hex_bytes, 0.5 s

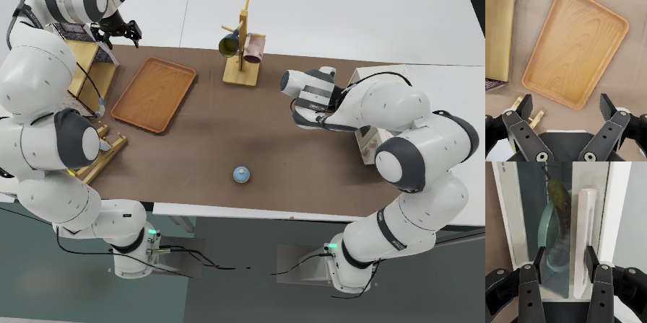R 453 907 651, 88 46 8, 46 -89 6, 48. L -405 759 771, 0 100 9, 100 -1 9, 88. Camera 1077, 1 92 40, 100 -2 0

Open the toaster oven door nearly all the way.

8067FF7FA800805800B43800800800800800800000
